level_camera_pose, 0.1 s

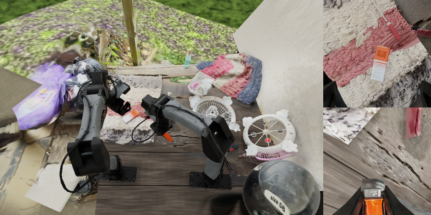R 26 838 354, 5 100 -3, 76 -2 65, 22. L -181 767 471, 32 87 37, 79 -3 -61, 97. Camera 957, 2 86 51, 100 -2 0
R506709339505600497576498565022 L455692368532587537579497439097

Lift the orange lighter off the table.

R506710345504599491595499531019 L455692368532587537579497439098
